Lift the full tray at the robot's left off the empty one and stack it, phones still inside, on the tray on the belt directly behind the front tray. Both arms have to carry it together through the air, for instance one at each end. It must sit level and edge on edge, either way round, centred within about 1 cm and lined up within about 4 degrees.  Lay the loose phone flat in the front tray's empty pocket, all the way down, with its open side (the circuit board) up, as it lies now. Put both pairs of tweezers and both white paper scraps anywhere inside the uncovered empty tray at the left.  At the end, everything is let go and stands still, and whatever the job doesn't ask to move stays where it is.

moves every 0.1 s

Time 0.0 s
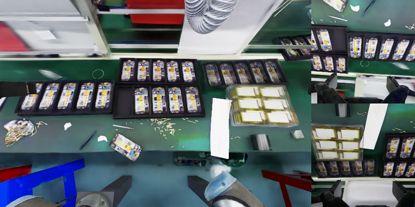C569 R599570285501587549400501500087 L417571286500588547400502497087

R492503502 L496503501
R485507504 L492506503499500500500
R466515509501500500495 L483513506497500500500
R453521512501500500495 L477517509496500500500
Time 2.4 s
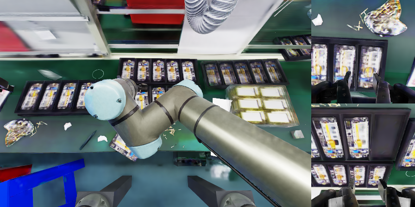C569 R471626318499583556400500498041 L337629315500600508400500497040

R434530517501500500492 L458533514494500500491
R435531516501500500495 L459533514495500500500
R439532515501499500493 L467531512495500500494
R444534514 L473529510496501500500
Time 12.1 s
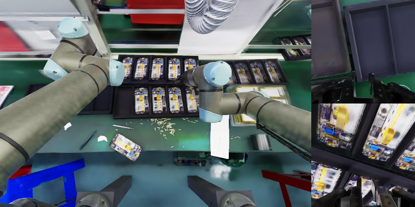C569 R527652341479587545409500458020 L433654337500600500402500521028

R437499452492476495500 L483498439500510500505
R437500451491477494500 L483498439500510500500
R439499451491477493505 L483498439501511499505
R439499451491477492505 L482498439500511499500
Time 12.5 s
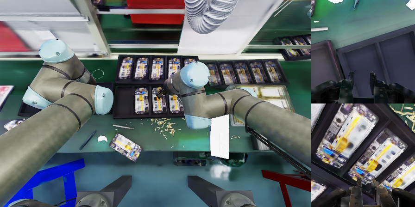C569 R505652323475593527426500433022 L426654314500600500406500533033

R440499451491477491507 L483498439500511500505
R439499451492477490500 L483498439500510500500
R440500451493477489500 L483498438501510500505
R440500451493477489500 L482499439501510500500
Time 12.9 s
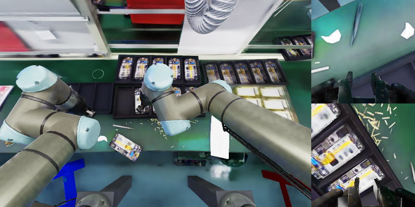C569 R483652306482598511448500414027 L420653291500600500411500545038

R441501451494477488500 L482500439500511500506
R440502451495477488500 L482502439500511500500
R444509454496479489506 L484509446500509500505
R449516457497481489506 L487515453500508500500
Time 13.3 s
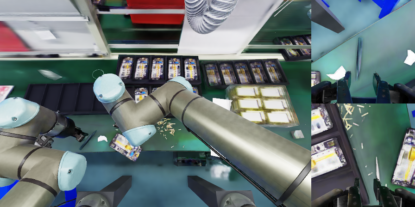C569 R461654289494600502474500403029 L414656270500600500417500556043

R467522472498487493506 L492518472500505500500
R482522484499492496500 L496516485
R496515496 L499509497
R498507496 L500504498
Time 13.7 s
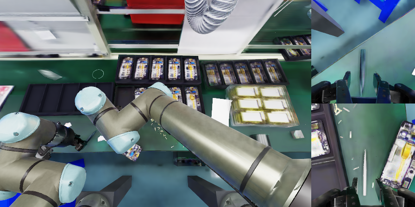C569 R455660283499600500483500401033 L412661265500600500419500559044

hold
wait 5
R500506501500501500496 L500506501500500500492
R500512501 L500512501500500500492
R500524502500501500490 L500524501500500500484
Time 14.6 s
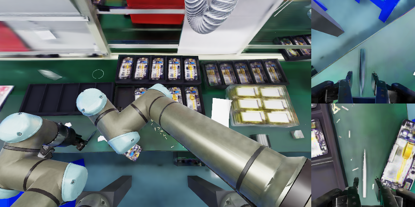C569 R455663283499600500483500401029 L412663265500600500419500559036

R501531502500501500494 L500530501500500500491
R501527502500501500495 L500527501500500500492
R501518501 L500518500
R500509501 L499509500
